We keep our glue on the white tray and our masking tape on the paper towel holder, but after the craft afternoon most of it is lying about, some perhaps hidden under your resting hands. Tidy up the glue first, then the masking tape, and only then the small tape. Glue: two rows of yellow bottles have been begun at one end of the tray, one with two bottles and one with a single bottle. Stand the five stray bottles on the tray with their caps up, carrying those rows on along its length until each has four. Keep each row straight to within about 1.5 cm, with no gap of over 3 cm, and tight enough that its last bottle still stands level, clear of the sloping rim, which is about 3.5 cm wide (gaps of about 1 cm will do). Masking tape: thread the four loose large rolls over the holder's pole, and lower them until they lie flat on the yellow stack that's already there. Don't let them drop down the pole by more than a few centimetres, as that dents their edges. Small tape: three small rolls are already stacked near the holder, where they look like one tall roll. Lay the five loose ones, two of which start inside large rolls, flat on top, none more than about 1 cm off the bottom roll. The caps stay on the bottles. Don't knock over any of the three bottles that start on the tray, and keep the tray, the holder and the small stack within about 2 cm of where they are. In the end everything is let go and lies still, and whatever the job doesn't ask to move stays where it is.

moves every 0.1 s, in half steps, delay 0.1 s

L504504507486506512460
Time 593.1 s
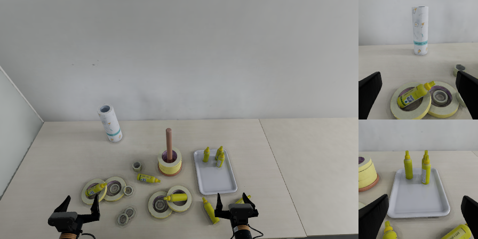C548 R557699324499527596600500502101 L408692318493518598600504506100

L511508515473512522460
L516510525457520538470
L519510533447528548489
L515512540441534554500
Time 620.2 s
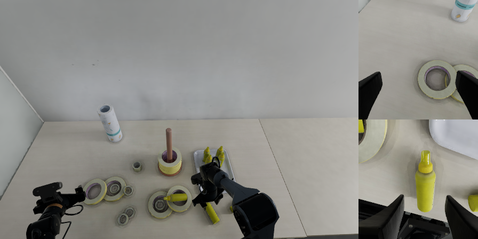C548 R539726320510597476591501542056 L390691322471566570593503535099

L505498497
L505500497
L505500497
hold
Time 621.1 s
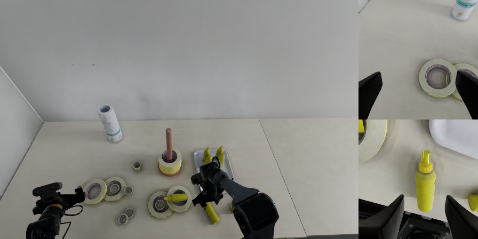C548 R539726320511596475591501542056 L390691322471566569593503535099

R507560492481496490500
R507562492483496491500
R504550495489496492500
R503538498493496495500
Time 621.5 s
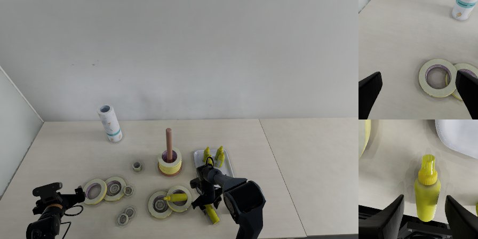C548 R540736317516592463590501543056 L390691322471566569593503535099

R504522503
R503512505
R502506508
R501504506
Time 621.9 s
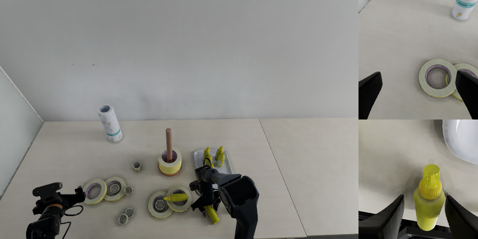C548 R540738316517590461590501543056 L390691322471566569593503535099

R501504506503498501460
R501504506503498501460
R503502505503498501460
R502502503502498499470
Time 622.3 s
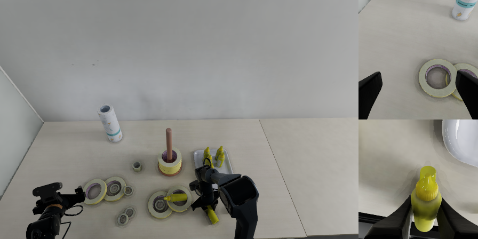C548 R540738317517591461590501543030 L390691322471566569593503535099

R502502503502498499471
R502502503502500499471
hold
R501480502504500503490
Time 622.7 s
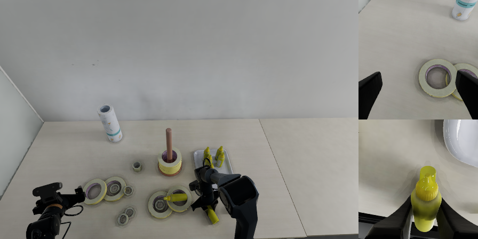C548 R540738317518591462590501544030 L390691322471566569593503535099

R501456502507500505490
R505432513526502510490
R512416518539504513490
R527426535558508513490
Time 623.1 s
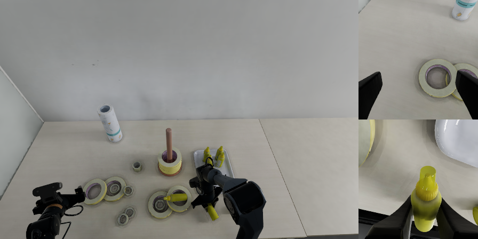C548 R539730321513596476589499545030 L390691322471566569593503535099

R535444554570512514490
R540462572579516515490
R541468585582516516490
R543468588585518517490
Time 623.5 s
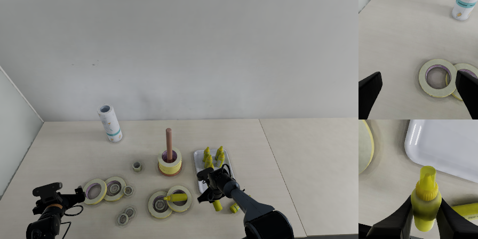C548 R545723332504599516592490537029 L390691322471566569593503535099

R541466589585516517490
R541462589582516520490
R540458588581514521490
R540456583576512522490
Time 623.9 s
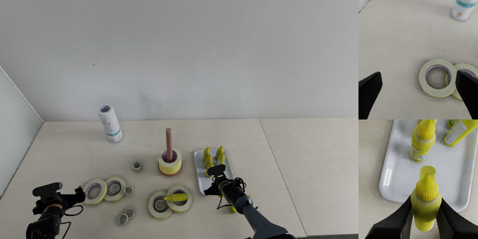C548 R552718346499582557596485523029 L390691322471566569593503535099

R539454579572508522490
R536456572566506523490
R530462566559502527490
R522478556546500525490
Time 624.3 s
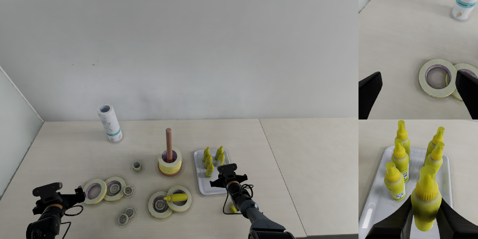C548 R558713359494555583598489515029 L390691322471566569593503535099

R519492551537500525490
R509514536520498519490
R502530524507500512490
R501520513501500506490
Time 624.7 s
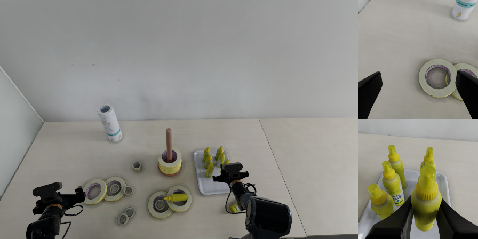C548 R560715365487543589599499515029 L390691322471566569593503535099

R505506509
R505492509
R507488508505502502490
R507488508504504500490
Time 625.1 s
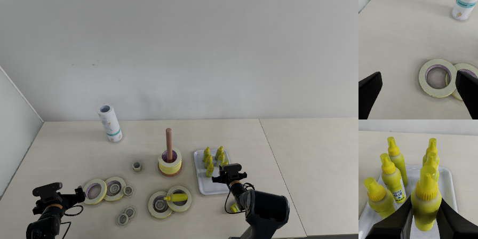C548 R559717365486544589599500516029 L390691322471566569593503535099

R507488508504504500490
R506490506
R505492504
R502494503
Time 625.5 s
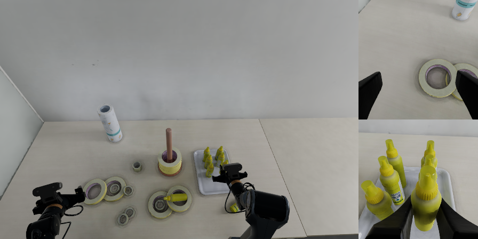C548 R560717366487543589599500515029 L390691322471566569593503535099

R501494502
R501496502
hold
hold
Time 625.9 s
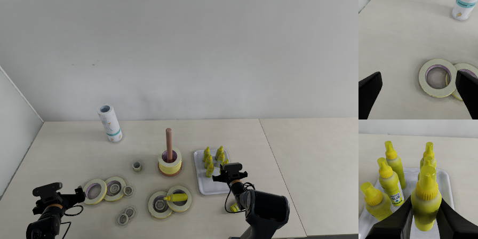C548 R560716366487543589599500514029 L390691322471566569593503535099

hold
R498512513
R499528526
R500538525
R500542516
R499536507
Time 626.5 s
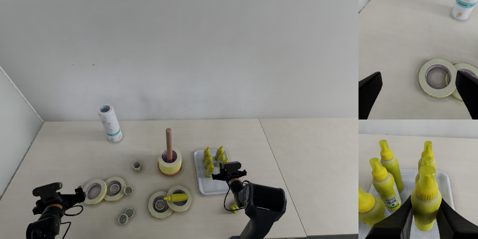C548 R561720370488542590599500514029 L390691322471566569593503535099

R497530504
R498520501
R499514498
R499510498
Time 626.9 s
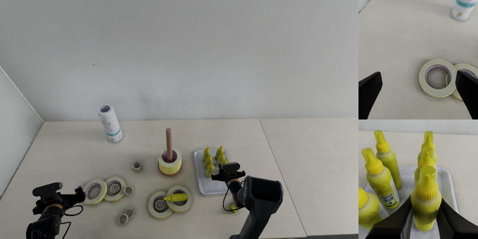C548 R560723371488542590599499514029 L390691322471566569593503535099

R499510498
R499510498
R499510498
R499508498498500501527
